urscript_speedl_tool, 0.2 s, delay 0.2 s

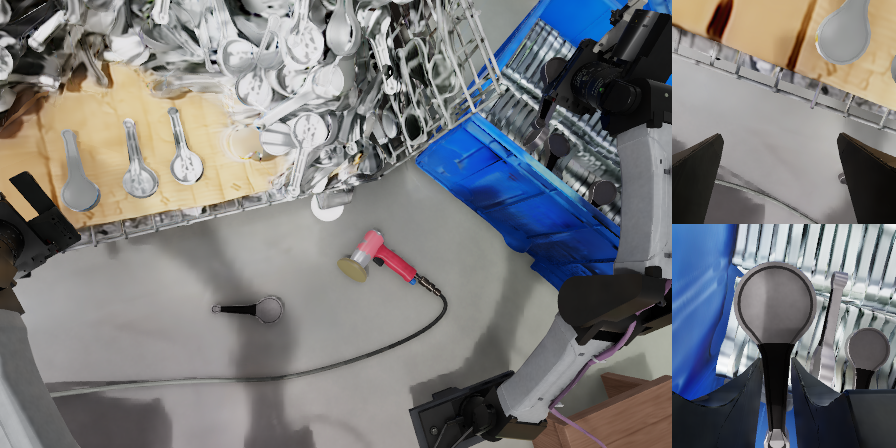R 512 587 368, 25 72 64, 93 0 -36, 20. L -305 623 75, -30 86 41, 81 1 58, 87. Camera 873, 19 97 18, 98 -19 0

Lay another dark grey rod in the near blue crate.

speedl(in_tool([-0.051, 0.003, 0.080, -0.03, -0.03, 0.05]), a=5) # right
rq_move(255) # right
speedl(in_tool([0.000, 0.000, 0.000, 0.00, 0.00, 0.00]), a=5) # left
rq_move(0) # left
